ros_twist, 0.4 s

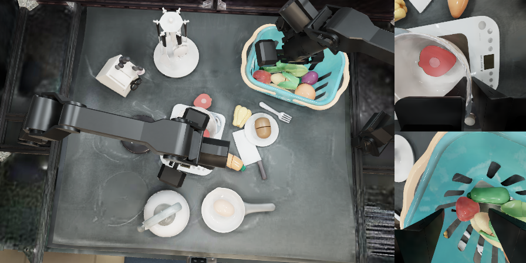R 199 -183 108, 11 35 -93, 22 -92 -32, 59. L -41 47 91, 14 -5 -99, -92 36 -15, 4. Camera -169 13 908, 21 1 -98, 3 -100 0

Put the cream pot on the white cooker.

right_twist: {linear: {x: 0.000, y: 0.000, z: 0.000}, angular: {x: 0.00, y: 0.00, z: 0.00}}
right_gripper: {position: 0.059}
left_twist: {linear: {x: -0.001, y: 0.000, z: -0.018}, angular: {x: -0.01, y: 0.00, z: -0.01}}
left_gripper: {position: 0.000}
